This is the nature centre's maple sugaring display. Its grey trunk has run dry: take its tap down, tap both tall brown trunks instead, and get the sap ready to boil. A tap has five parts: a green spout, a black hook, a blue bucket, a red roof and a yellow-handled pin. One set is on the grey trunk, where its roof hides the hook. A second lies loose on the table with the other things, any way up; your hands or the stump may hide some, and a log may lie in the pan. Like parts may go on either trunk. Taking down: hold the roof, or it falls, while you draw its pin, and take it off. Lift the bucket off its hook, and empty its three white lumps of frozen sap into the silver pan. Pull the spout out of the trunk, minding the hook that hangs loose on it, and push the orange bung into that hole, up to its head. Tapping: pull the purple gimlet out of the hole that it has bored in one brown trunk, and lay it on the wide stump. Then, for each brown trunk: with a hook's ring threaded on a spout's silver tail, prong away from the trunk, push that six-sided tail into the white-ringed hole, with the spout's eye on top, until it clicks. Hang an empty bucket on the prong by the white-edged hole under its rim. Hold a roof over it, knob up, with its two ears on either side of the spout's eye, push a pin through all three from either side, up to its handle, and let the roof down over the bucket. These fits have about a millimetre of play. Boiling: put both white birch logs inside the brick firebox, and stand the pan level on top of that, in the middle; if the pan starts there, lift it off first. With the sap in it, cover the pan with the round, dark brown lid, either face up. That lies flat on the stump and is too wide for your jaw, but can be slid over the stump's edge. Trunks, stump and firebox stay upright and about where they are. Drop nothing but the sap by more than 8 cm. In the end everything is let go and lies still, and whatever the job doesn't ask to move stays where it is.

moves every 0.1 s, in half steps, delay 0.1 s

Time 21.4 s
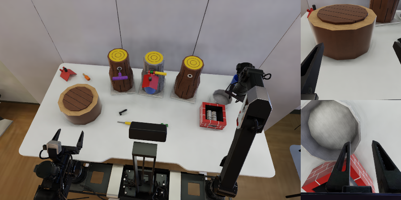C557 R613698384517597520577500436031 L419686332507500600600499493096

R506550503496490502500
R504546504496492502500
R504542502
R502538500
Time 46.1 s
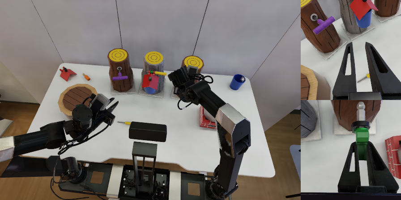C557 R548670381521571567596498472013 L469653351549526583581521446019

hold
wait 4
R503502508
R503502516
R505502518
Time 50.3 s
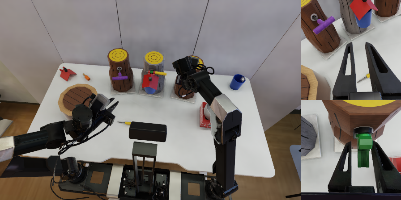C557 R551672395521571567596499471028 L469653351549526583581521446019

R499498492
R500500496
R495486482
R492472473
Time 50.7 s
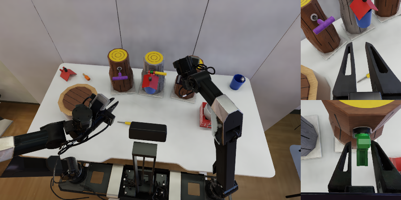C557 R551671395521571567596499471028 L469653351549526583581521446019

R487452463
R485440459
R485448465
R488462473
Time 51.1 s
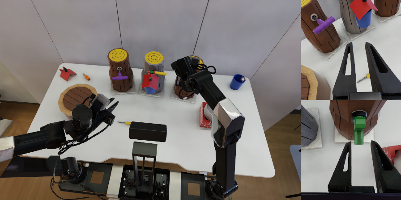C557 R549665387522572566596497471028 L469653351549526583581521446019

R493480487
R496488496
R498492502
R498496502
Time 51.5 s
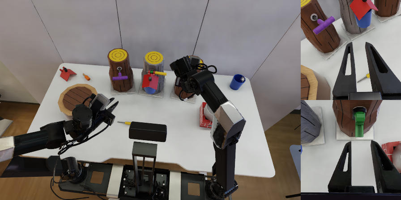C557 R548661384521572566596498472028 L469653351549526583581521446019

R500496502
hold
hold
R520492502504506498515
R542486503506510498515
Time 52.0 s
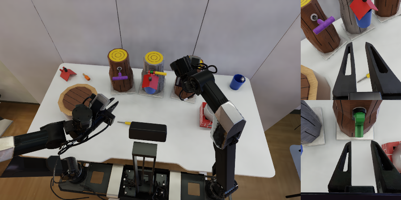C557 R548660384521572567596498472028 L469653351549526583581521446019

R581478503508518499537
R608472501512524497530
R631480509514528495516
R638494515512528495500
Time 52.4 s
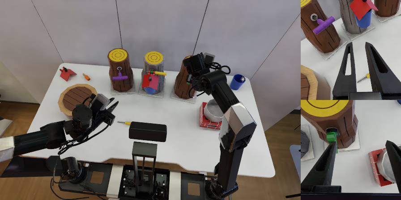C557 R564655386531565569591500460070 L469653351549526583581521446019

R633534529508526495500
R620564540506522496500
R606592547502518496519
R599606552500516496519
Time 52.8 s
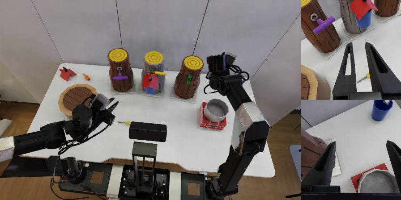C557 R588660393544558569584502446075 L469653351549526583581521446019

R597612554500516494510
R597612552498516494500
R596610550498514496500
R595608552500514496500
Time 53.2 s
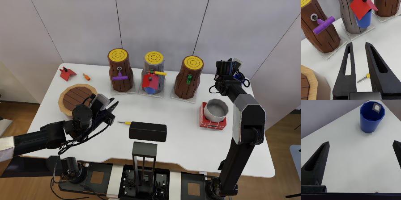C557 R607678404553554566578501437089 L469653351549526583581521446019

R588598549502514496500
R580590546502512498500
R559568533500508498500
R542550523500506498500
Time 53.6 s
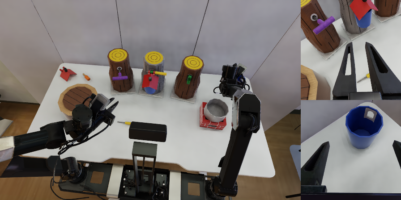C557 R623695414559551562572500431089 L469653351549526583581521446019

R521520514
R508502505
R504496502
hold
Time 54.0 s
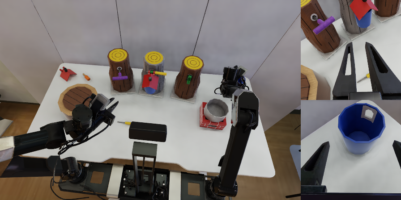C557 R626700416561551561571500429089 L469653351549526583581521446019

hold
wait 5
R511510511
R522520522
R528528526
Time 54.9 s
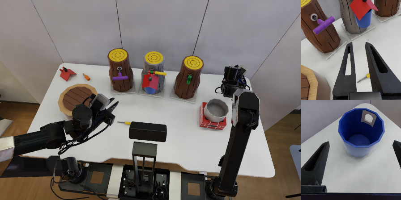C557 R628699418561550562571501430089 L469653351549526583581521446019

R528536524498500500500
R524528522
R522524518498500500500
R511516511498500500460
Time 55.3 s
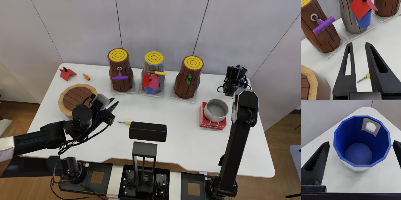C557 R633703422561550562571500430089 L469653351549526583581521446019

R504510504498500500460
R500506500498500500460
R500506500498500500460
R500506500498500500460
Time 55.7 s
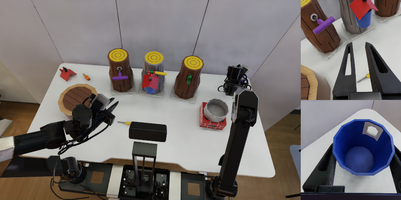C557 R634704423561550562571500430065 L469653351549526583581521446019

R500506498498500500460
R498490498
R498474498
R500456500
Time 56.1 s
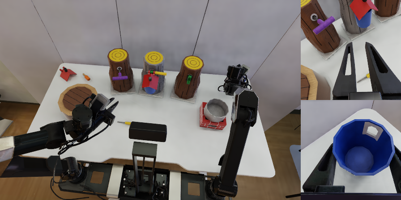C557 R634704423561551561571500430065 L469653351549526583581521446019

R500440502
R500436502506500498490
R500446502506500498490
R500470500
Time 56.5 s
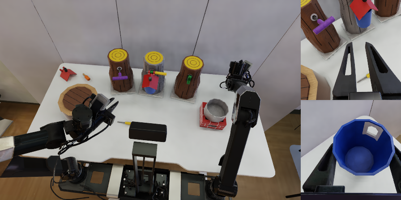C557 R634697423561551561571499430065 L469653351549526583581521446019

R500486500
R500492500
R500490500
R500490500
R500490500
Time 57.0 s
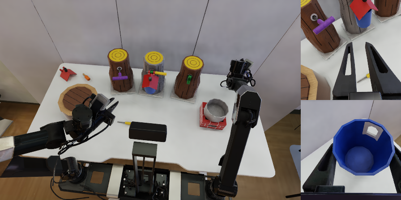C557 R634695423561551561571499430065 L469653351549526583581521446019

R500492500
R500494500
hold
hold
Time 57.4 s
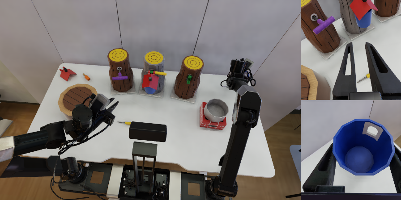C557 R634694423561550561571499430065 L469653351549526583581521446019

hold
R487492489500496500490
R474486476500492500490
R452470452500486502490
R437464437498480502490
R425452420498478500490
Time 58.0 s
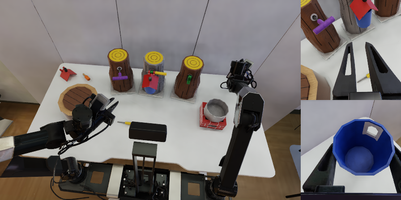C557 R628689418557550565576500435065 L469653351549526583581521446019

R421446412500476500490
R416446409498474502490
R418448406498476502490
R418450406498476502490
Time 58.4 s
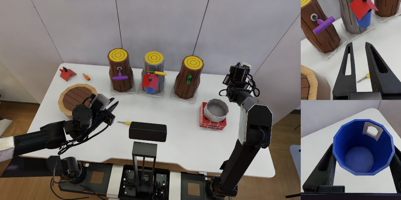C557 R613677402545550574585500448065 L469653351549526583581521446019

R418452406498474502490
R412454411498472500490
R407458415498472500490
R392480429498466502490
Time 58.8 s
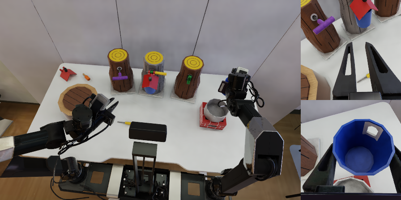C557 R597666384531550581593501464065 L469653351549526583581521446019

R381498442498460502490
R373528464496456500490
R370546483496456500490
R371562497496456500490
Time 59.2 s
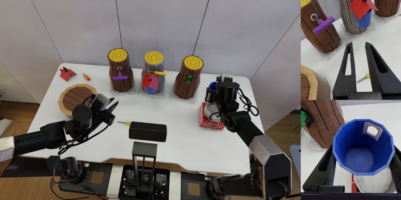C557 R574664375508549587599502490065 L469653351549526583581521446019

R376572504496458500490
R392572509494464498490
R406566510494468498490
R448544528496480498490
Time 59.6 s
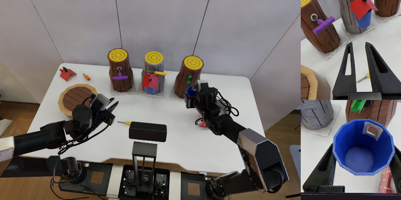C557 R551673376485549586599502517065 L469653351549526583581521446019

R484528543496490498490
R506518548
R510506545
R506504526
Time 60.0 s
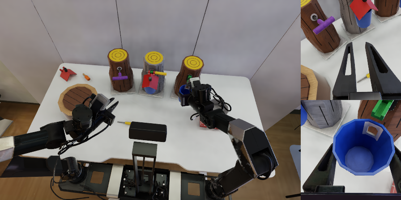C557 R547678383479551583597502524065 L469653351549526583581521446019

R501504512
R498504504
R498504502
R498506502
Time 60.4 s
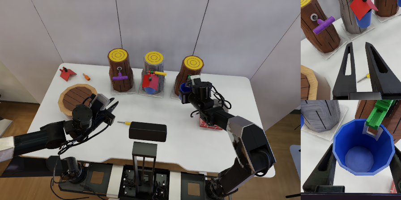C557 R548678385479551584597502523065 L469653351549526583581521446019

R498506502
R498504502
R500504500
hold
hold
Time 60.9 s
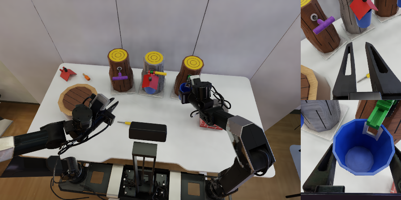C557 R547678386479551583597502524065 L469653351549526583581521446019

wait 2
R503502508
R505500516
R505500518
R505498516
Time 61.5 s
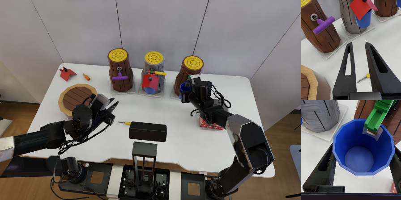C557 R548679387479551583597502524065 L469653351549526583581521446019

R503498512
R503498510
R503498510
R503496512
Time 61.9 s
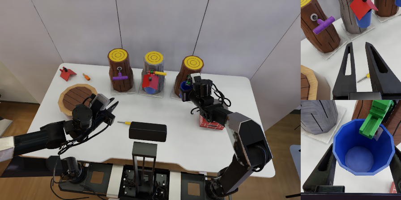C557 R549679389479551583597502524065 L469653351549526583581521446019

R503496514
R503498514
R501502508
R500508502
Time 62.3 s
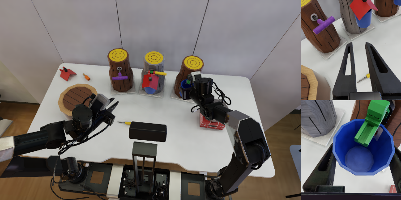C557 R549679391479551583597502524065 L469653351549526583581521446019

R498510500
R500512498
R500512498
R500508498
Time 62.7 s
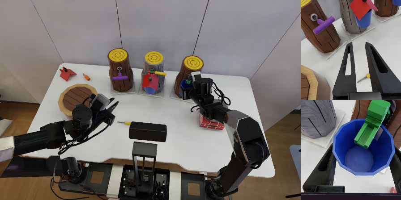C557 R549680392478550584597502524065 L469653351549526583581521446019

R500506498
R500506498
R500504498
hold
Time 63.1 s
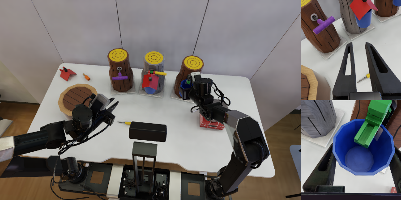C557 R549680392478550584597502524065 L469653351549526583581521446019

hold
hold
R500502500500500500522
R500502500500500500522
R500500500500500500518
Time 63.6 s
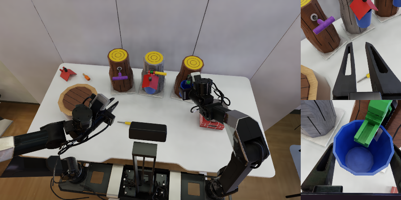C557 R549681392478550584597502524067 L469653351549526583581521446019

hold
hold
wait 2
R505492484 L513508515502504500500
R507482467 L525516530504510498500
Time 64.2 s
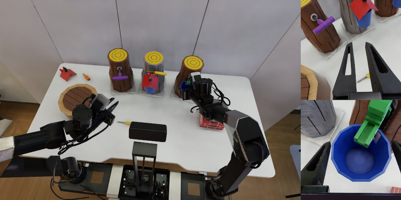C557 R549681392478551584597502524085 L470652351550525583581521445019

R512466451 L539528557510514495509
R513456443 L550536576513518493509
R501452438507486493500 L562546595513522493512
R489450435511472483500 L569554607513524493508
